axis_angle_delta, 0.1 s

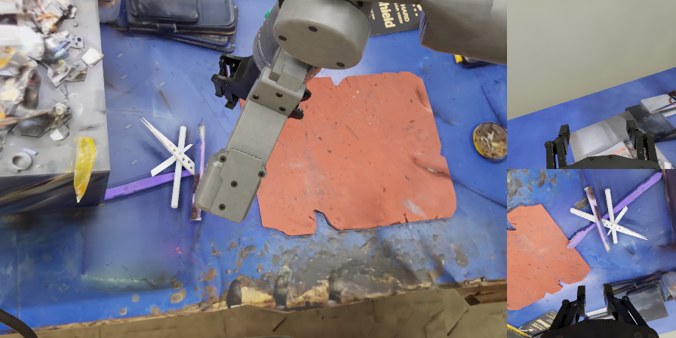R 405 45 127, 13 -4 -99, 37 93 1, 23. L 460 334 317, 93 -24 -27, -25 -97 0, 72. Camera 145 215 720, 30 -26 -92, -7 -96 26

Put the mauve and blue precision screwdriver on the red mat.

right position: -0.9 2.1 -3.0; rotation: -0.14 -0.37 0.92 15.1; gripper: 2.2
